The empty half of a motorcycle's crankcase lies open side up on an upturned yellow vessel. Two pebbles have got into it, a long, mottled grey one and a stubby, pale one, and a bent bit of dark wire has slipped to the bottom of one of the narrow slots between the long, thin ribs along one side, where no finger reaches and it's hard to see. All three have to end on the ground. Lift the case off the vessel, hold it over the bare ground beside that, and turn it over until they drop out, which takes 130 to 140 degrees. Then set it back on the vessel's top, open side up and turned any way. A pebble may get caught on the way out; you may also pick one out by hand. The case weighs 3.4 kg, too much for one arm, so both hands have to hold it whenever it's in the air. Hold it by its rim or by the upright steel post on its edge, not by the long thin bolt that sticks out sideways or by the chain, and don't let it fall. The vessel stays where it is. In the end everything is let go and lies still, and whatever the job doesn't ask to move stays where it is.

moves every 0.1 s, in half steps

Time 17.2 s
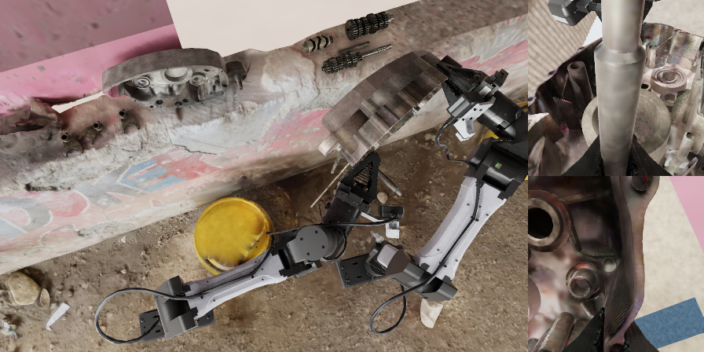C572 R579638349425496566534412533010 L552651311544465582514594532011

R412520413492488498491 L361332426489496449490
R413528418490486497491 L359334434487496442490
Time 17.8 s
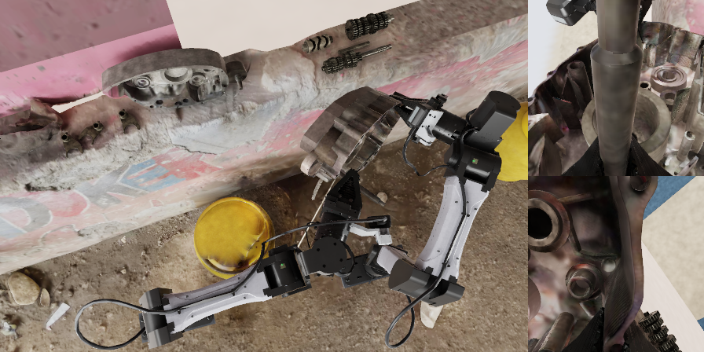C572 R567668351419514556534432565010 L544666308535499593506600498011

R423514418491482495491 L361340455483490412490
R425506419490484497491 L362342460484490408490
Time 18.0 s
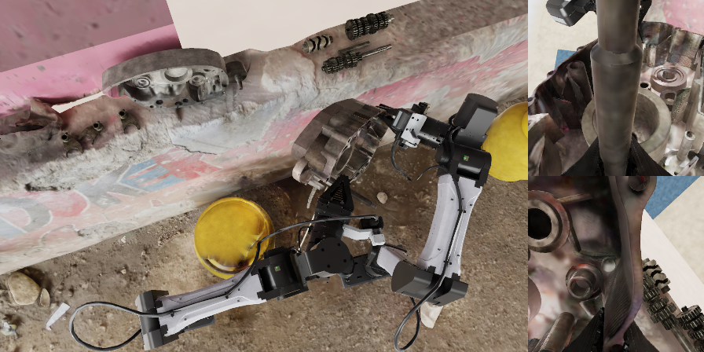C572 R563679350418523552531441575010 L541672307533510594509599486011

R427492420490484499491 L365342465485488405490
R428480422492488498491 L359338469488484401490
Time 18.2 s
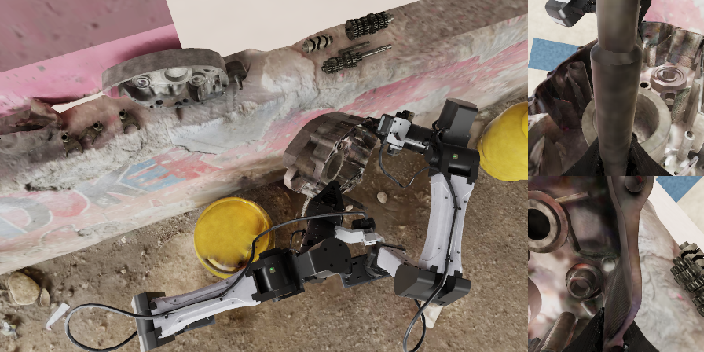C572 R560687348419532548528448581010 L538676306532518593512597477011

R427470426494490500491 L353336476488482399490
R426464432493492502491 L347336485493480398490
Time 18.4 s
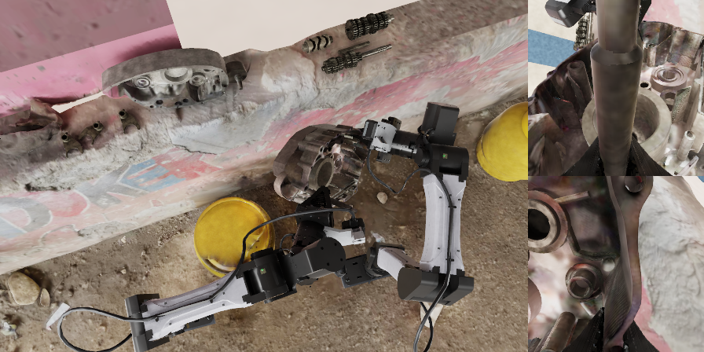C572 R554698344421546540522461589010 L532682304532531590521590462011

R425462442491496502491 L344338492495476397490
R425456450491500502491 L343336498500476396490
